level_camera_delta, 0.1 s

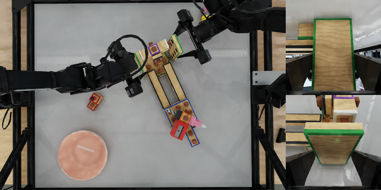R 113 646 172, -74 58 -34, -42 -1 91, 63. L -11 649 114, 74 57 35, -42 -1 91, 63. Camera 716, -1 100 1, 100 1 0

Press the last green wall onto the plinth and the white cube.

R495500498500500500460 L500500500500500500459
